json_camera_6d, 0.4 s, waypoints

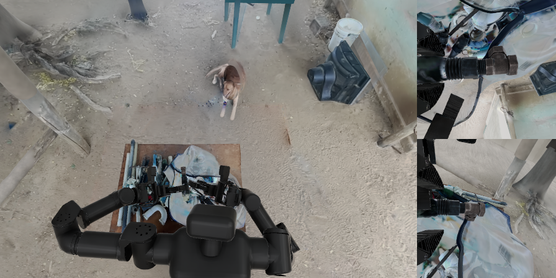R -76 227 1283, -73 -13 67, 65 16 74, 59. L -125 263 1312, 78 1 62, 59 -31 -74, 38. Camera 1465, -1 -50 -87
{"right": {"position": [-0.076, 0.227, 1.283], "rotation": [0.204, -0.978, 0.034, 0.653, 0.162, 0.739], "gripper": 0.059}, "left": {"position": [-0.125, 0.263, 1.312], "rotation": [-0.181, -0.951, 0.249, 0.593, -0.307, -0.744], "gripper": 0.038}}

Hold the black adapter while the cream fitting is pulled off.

{"right": {"position": [-0.130, 0.216, 1.330], "rotation": [0.207, -0.974, 0.089, 0.658, 0.205, 0.724], "gripper": 0.058}, "left": {"position": [-0.125, 0.263, 1.312], "rotation": [-0.183, -0.952, 0.248, 0.593, -0.307, -0.744], "gripper": 0.000}}
